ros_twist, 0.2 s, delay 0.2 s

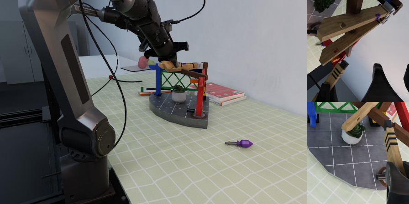R 331 -84 222, 65 32 -69, 62 -75 24, 8. L 393 79 272, 58 -67 -46, 71 15 69, 28. Camera -46 -676 337, 42 84 -34, 89 -45 0

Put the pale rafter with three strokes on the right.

right_twist: {linear: {x: 0.106, y: 0.011, z: 0.100}, angular: {x: 0.34, y: -0.14, z: -0.28}}
right_gripper: {position: 0.000}
left_twist: {linear: {x: 0.078, y: -0.048, z: 0.037}, angular: {x: -0.23, y: -0.11, z: 0.37}}
left_gripper: {position: 0.029}
